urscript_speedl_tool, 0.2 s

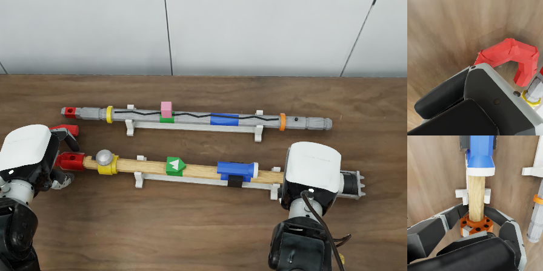R 154 815 328, 2 99 15, 9 -15 98, 21, tips -1 136 179, -6 174 176, -16 123 109, -30 128 112, -51 130 118. L -236 809 360, 43 89 11, 8 -16 98, 41, tips 49 131 169, 46 190 164, 39 129 100, 54 130 101, 76 130 103. Camera 844, 0 89 46, 100 0 0

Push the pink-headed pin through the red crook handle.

speedl(in_tool([0.000, 0.000, 0.000, 0.00, 0.00, 0.00]), a=5) # right
rq_move(255) # right
set_thumb([0.000, 0.000, 0.000]) # right
set_index([0.000, 0.000, 0.000]) # right
set_middle([0.000, 0.000, 0.000]) # right
set_ring([0.000, 0.000, 0.000]) # right
set_little([0.000, 0.000, 0.000]) # right
speedl(in_tool([-0.069, 0.032, -0.094, 0.02, -0.02, -0.02]), a=5) # left
rq_move(153) # left
set_thumb([0.000, 0.000, 0.000]) # left
set_index([0.000, 0.000, 0.000]) # left
set_middle([0.000, 0.000, 0.000]) # left
set_ring([0.000, 0.000, 0.000]) # left
set_little([0.000, 0.000, 0.000]) # left
